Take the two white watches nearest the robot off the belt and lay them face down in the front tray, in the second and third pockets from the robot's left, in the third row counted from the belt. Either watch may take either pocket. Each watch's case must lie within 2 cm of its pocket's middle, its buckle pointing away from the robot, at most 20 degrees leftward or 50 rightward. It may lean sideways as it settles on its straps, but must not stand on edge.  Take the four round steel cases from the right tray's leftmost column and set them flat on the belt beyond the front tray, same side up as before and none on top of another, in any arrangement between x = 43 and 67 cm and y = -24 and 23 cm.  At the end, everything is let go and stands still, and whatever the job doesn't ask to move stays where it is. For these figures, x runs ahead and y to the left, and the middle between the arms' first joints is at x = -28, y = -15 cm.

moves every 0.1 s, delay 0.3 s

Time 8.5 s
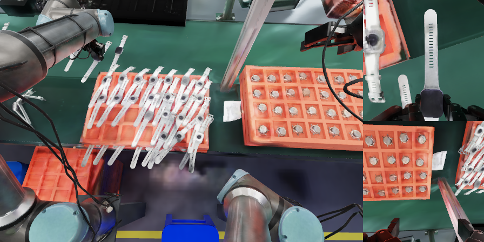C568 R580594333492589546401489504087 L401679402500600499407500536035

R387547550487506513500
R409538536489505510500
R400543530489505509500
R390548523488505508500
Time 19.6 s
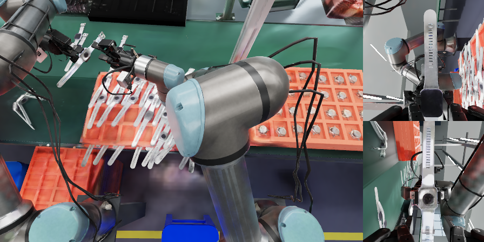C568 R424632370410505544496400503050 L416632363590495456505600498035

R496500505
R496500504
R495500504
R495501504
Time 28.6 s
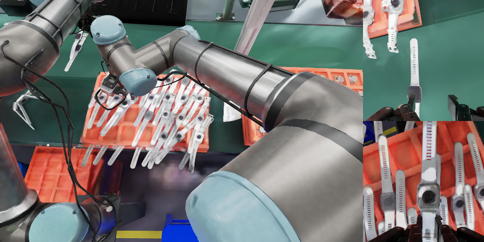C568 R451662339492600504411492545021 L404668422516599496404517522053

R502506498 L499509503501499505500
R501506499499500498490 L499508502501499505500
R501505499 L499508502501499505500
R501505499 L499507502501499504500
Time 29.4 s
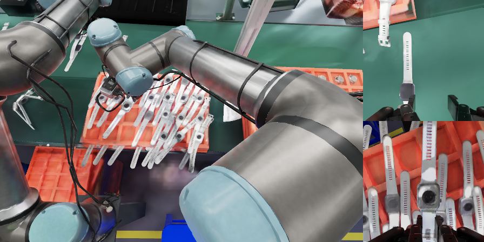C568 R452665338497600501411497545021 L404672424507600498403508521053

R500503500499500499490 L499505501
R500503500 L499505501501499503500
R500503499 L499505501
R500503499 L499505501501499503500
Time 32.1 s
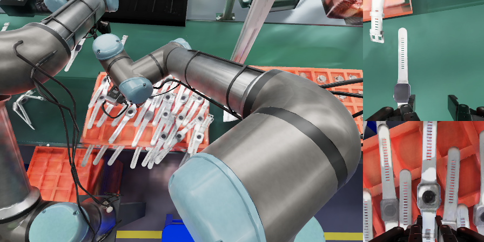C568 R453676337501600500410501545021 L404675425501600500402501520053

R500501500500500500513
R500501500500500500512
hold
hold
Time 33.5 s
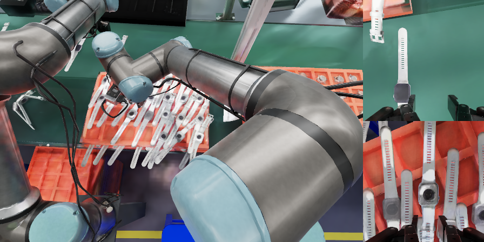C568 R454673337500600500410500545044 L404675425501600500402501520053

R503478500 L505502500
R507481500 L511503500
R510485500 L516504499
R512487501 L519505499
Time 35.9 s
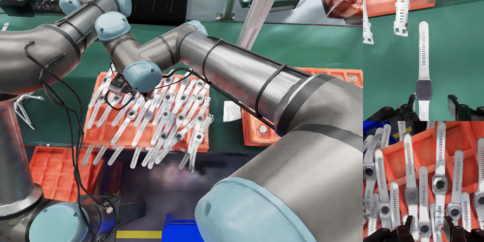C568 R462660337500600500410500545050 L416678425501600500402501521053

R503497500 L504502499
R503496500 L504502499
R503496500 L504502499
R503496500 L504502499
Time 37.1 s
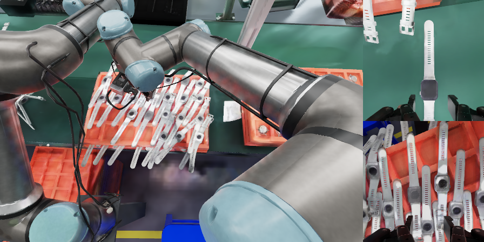C568 R464659337500600500410500545050 L419679425501600500402501521053

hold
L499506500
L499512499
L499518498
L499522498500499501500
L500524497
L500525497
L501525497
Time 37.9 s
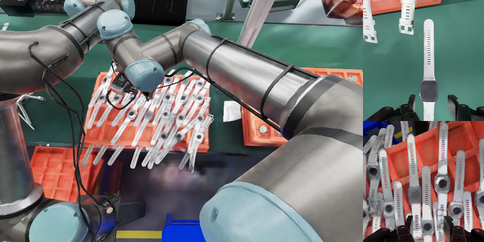C568 R464659337500600500410500545050 L419682425501600500402501521053

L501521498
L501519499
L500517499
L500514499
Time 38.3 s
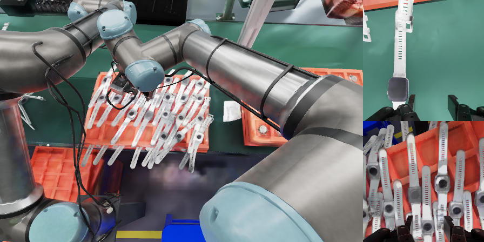C568 R464659337500600500410500545050 L419687424500600500402500520053

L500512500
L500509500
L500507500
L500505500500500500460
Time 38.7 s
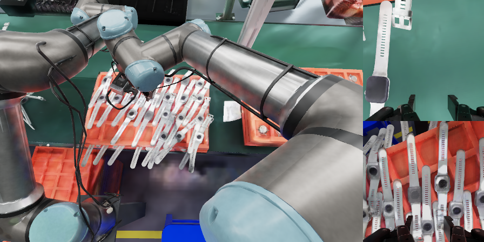C568 R464659337500600500410500545050 L419691424500600500402500520053

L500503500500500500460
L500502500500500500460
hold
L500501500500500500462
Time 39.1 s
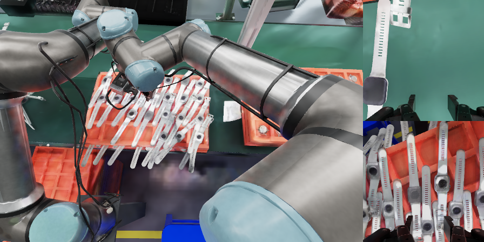C568 R463659337500600500410500545050 L419692424500600500402500520053

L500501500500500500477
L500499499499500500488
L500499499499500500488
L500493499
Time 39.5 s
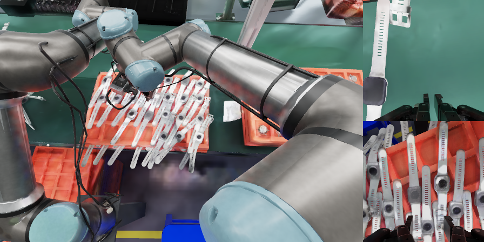C568 R463659337500600500410500545050 L419692424500600500402500520013

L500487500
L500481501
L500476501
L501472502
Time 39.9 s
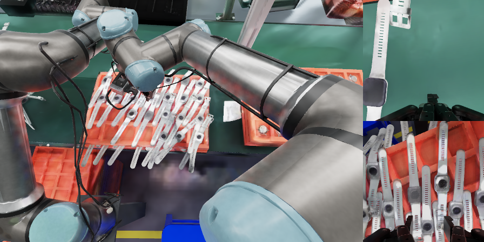C568 R463659337500600500410500545050 L419692423500600499402500520001

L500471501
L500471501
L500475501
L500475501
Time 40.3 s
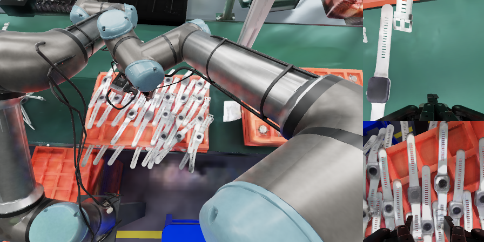C568 R463659337500600500410500545050 L419688423500600499402500520001

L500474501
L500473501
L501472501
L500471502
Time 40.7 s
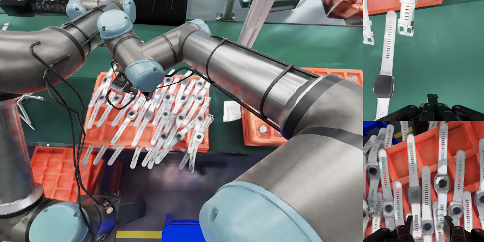C568 R463659337500600500410500545050 L419682423500600499402500520001

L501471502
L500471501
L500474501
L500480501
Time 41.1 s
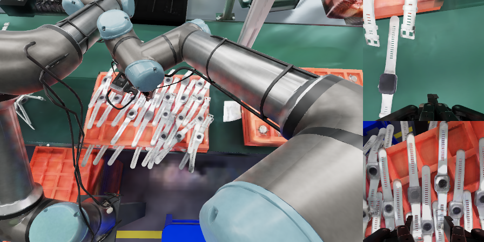C568 R463659337500600500410500545050 L419677423500600499402500520001

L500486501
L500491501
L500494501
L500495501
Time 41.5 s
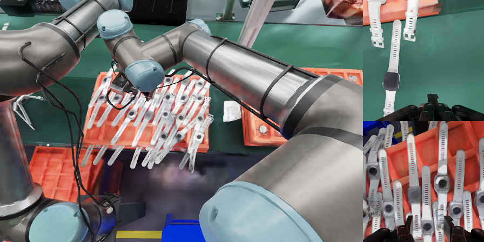C568 R463659337500600500410500545050 L419672424500600499402500520001

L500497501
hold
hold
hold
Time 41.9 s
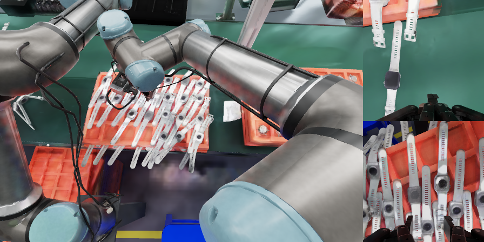C568 R463659337500600500410500545050 L419670424500600499402500520001

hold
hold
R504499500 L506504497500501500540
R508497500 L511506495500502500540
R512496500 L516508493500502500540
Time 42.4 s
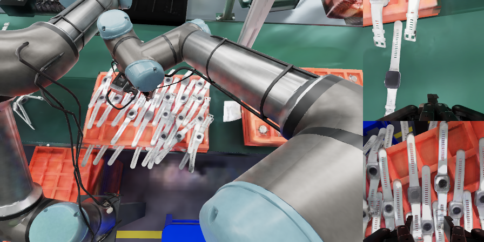C568 R463659337500600500410500545050 L419670424500600499402500520001

R515495500 L520508491500503500540
R517495500 L521509490500503500538
R518495500 L522509490500503500523
R518495500 L522509490500503500512
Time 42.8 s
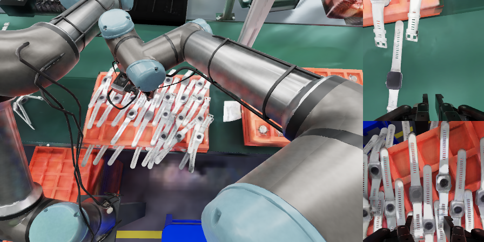C568 R465659337500600500410500545050 L420671423500600500402500521022

R517495500 L522509490500502500512
R513497500 L517507492
R512497500 L516506492
R511497500 L515506493500502500500
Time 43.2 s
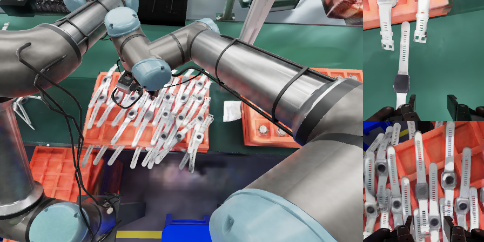C568 R469657337500600500410500545050 L426673421500600500403500523053

R511497500 L515506493
R511497500 L515506493
R511497500 L514506493
R510497500 L513505494500502500500
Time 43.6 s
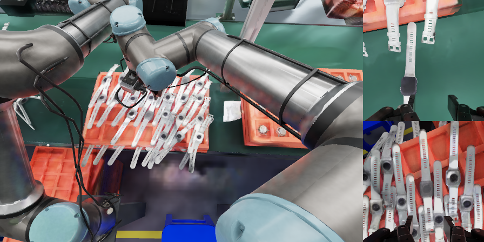C568 R472656337500600500410500545050 L429675419500600500403500524053

R510497500 L512505494
R509497500 L511505495
R508498500 L510504495
R507498500 L509504496
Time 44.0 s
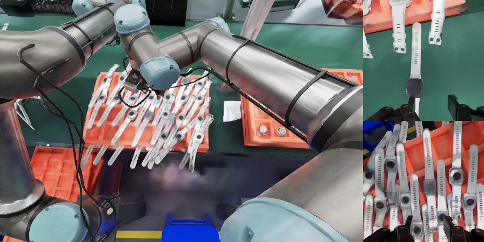C568 R474656337500600500410500545050 L432676418500600500403500526053

R506498500 L508503496
R506499500 L508503496
R505499500 L507503496499501500500
R505499500 L507503497
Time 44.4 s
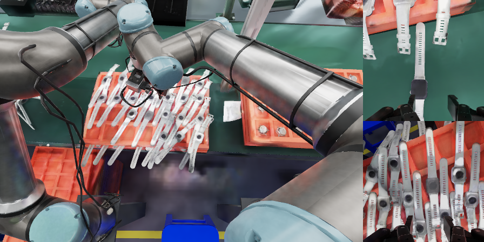C568 R476655337500600500410500545050 L434677417500600500404500527053

R504499500 L506503497
R504499500 L506503497
R504499500 L505503497
R504499500 L505503497
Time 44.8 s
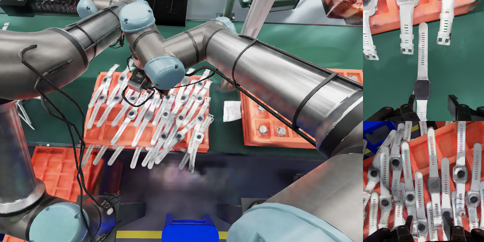C568 R477655337500600500410500545050 L436677416500600500404500527053

R504499500 L505503497
R503499500 L505503497
R503499500 L505503497
R503499500 L505503497500501500500
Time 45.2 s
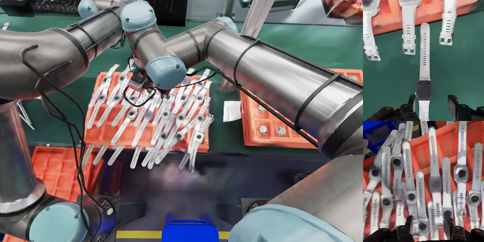C568 R478654337500600500410500545050 L437677416500600500404500527053

R503500500 L505503497
R504500500 L504502497
R504500500 L504502497
R503500500 L503501498
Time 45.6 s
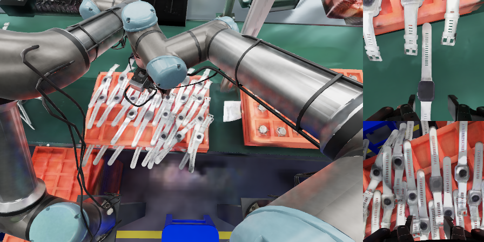C568 R479654337500600500410500545050 L438678415500600500404500528053

R502500500 L503501498
L502501499
L502501499
hold
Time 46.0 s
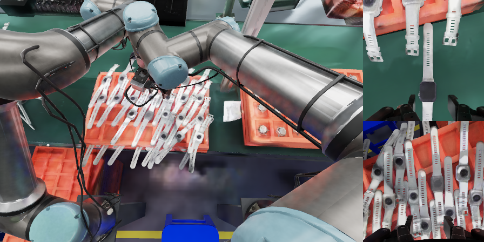C568 R479654337500600500410500545050 L438678415500600500404500528053

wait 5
L499506500
L499512500
L499517500
L499523500
L499526499
L500527499
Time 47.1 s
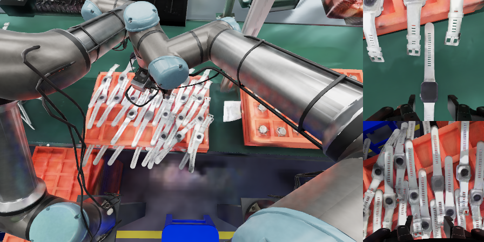C568 R480654337500600500410500545050 L439679415500600500404500528053

L500527499
L500522499
L500520500
L500518500
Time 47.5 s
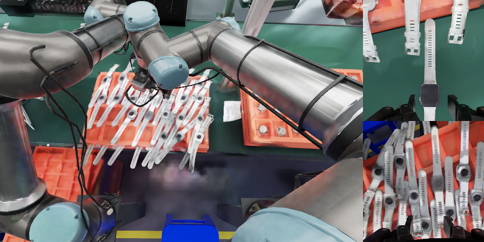C568 R480654337500600500410500545050 L439685415500600500404500528053

L500515500
L500514499
L499511499
L499509499
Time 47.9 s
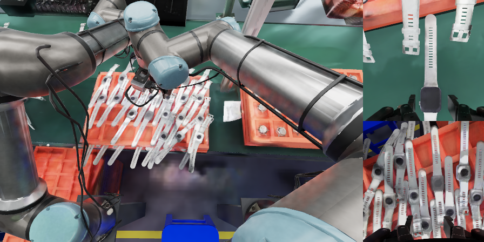C568 R480654337500600500410500545050 L439689415500600500404500528053

L499506499500500500460
L500505500500500500460
L500504500500500500460
L500503500
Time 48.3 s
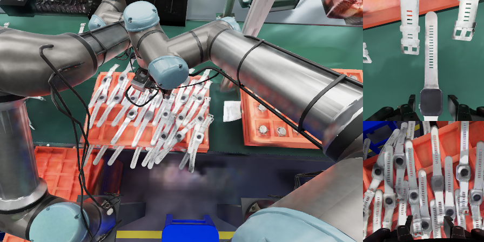C568 R480654337500600500410500545050 L439691415500600500404500528053

L500503500500500500462
L499502499499500500466
L499502499499500500466
L499502499499500500466
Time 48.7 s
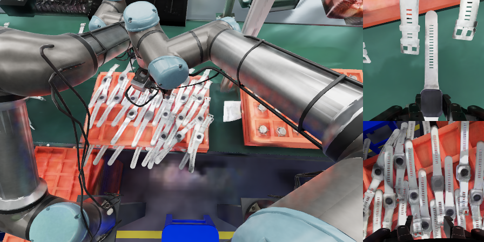C568 R480654337500600500410500545050 L439692415500600500404500528035

L500496500504500499490
L500490500508500498490
L500489500509500498490
L500489505508500498490
L500490511505500499490
L500493517503500499490
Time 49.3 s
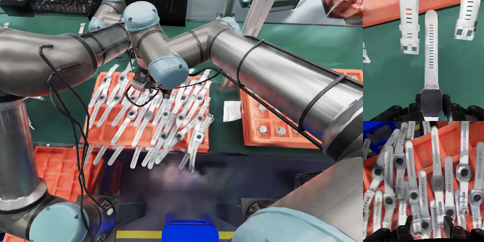C568 R480654337500600500410500545050 L439691415501600503404500528035

L500494520
L500490518
L500486512499500500490
L500481507
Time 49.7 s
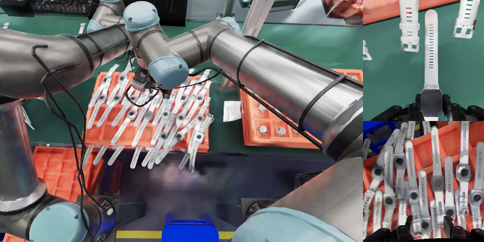C568 R480654337500600500410500545050 L439689417502600508404500528035

L499482504
L499480502498500501490
L499477502
L499474502497500501490
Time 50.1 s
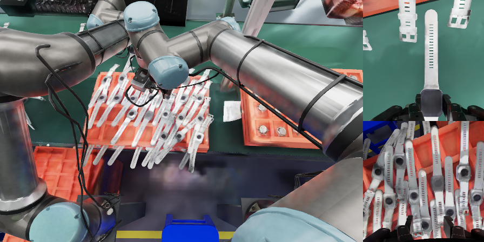C568 R480654337500600500410500545050 L439686420502600507404500528035

L499473501497500501490
L499475501
L499474501497500501490
L499474501
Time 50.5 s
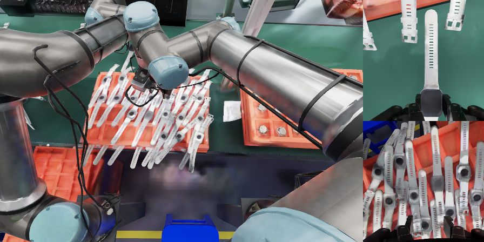C568 R480654337500600500410500545050 L439682420502600505404500528035

L499473501497500501490
L499472501497500501490
L499474501
L499480501
